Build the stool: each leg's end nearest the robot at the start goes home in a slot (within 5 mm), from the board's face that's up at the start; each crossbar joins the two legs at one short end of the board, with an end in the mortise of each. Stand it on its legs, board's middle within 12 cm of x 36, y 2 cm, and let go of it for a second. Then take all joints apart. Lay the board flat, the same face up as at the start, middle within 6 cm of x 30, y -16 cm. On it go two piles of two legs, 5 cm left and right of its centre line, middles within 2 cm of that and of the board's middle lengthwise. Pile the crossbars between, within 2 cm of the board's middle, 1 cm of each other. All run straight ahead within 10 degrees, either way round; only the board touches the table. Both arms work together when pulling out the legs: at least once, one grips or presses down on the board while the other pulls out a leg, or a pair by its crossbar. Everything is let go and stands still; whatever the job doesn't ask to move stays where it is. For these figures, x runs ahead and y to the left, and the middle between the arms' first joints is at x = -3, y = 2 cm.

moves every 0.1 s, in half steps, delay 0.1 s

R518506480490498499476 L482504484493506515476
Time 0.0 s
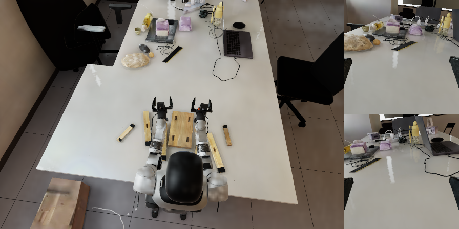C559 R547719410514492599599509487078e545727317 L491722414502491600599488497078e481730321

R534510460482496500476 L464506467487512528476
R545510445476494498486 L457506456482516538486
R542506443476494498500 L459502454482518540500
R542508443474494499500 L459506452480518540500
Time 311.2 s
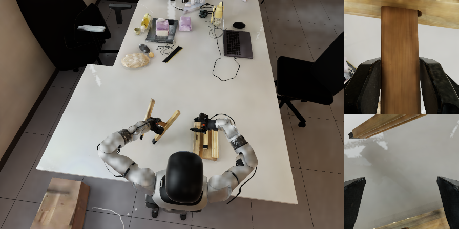C559 R530725371424557531537500593058e582699315 L489735380544571556451571449026e442683320

R525494489485508475500 L511500505525528526490
R527494491487508473500 L515502505525530526490
R527494491487508473500 L515506505525530528490
R529494493487508473500 L515508505525530528490
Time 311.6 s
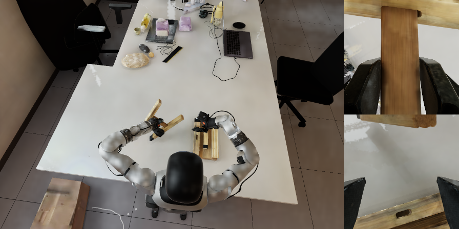C559 R533721368434570527538501592058e581692317 L492736380543569558431567472026e443683322

R528496495487510475500 L513510505525530528490
R524500498490510477500 L513512507525528528490
R514502499492508481500 L513514507525528528490
R508502501492508485500 L511514509525528528490
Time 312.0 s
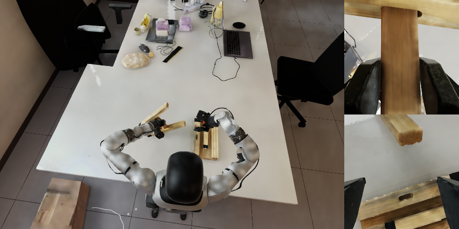C559 R534720367443578524540501592058e580687319 L494738380543568559420559491026e444684324

R498502504495508490500 L511516509525528528490
R493504507497506492500 L509520509527526527490
R487504509500506496500 L511522509527526527490
R485502510500506498500 L509526509527526529490
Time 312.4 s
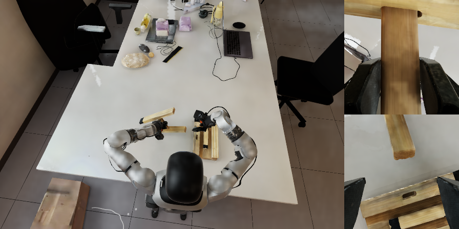C559 R532720366447582522540501592058e577686321 L496741381543566561412545513026e447685326

R485502510500506498500 L509532509525526530490
R481498508 L507534509527524529490
R479498508 L505536510523522526490e511528513
R483498510500506500500 L503532510520518522490
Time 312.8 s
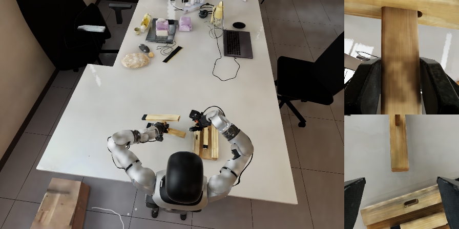C559 R526720367448583522540501592058e574686323 L498748381543565563410525535026e449688329

R491498509500506500500 L501518510514510515490
R493498509500506500500 L507508509511508507490
R493498509 L501512508508502503490
R491498509 L500516504506502503490
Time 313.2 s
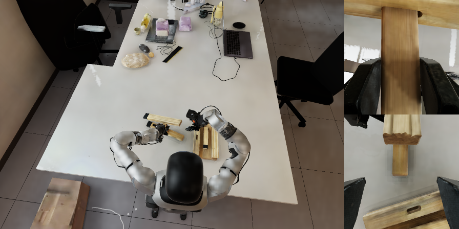C559 R524720367448583522540501592058e572686325 L498752382542564564411518541026e450691330

R497498506 L500510502
R497498506 L498510500
R495498509 L496514498498500502490
R491498509 L496518496
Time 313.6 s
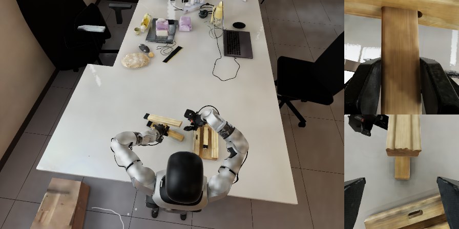C559 R521720367448583522540501591058e570686326 L499753382543563565411516542026e451693330

R493498509 L495520492496500504490
R499500506 L495518492496500504490
R505498506 L495518490494500505490
R507498505 L495518490494500505490
